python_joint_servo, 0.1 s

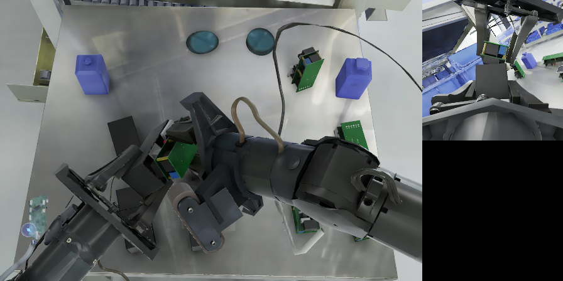R joints 62 78 -65 -8 35 -71, 210 41 213, 43 60 -67, -51 -45 -73, 34. L joints -76 58 -5 -48 -59 -115, 192 96 179, 80 -60 1, -49 -66 -58, 41. Camera -4 20 712, 41 -1 -91, 1 -100 2
right.servo_j([1.077, 1.355, -1.141, -0.131, 0.606, -1.238])
right.gripper.move(0.034)
left.servo_j([-1.332, 1.013, -0.091, -0.837, -1.029, -2.002])
left.gripper.move(0.041)

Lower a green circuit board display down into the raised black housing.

right.servo_j([1.111, 1.350, -1.138, -0.229, 0.614, -1.143])
right.gripper.move(0.000)
left.servo_j([-1.334, 1.003, -0.094, -0.837, -1.031, -2.001])
left.gripper.move(0.000)
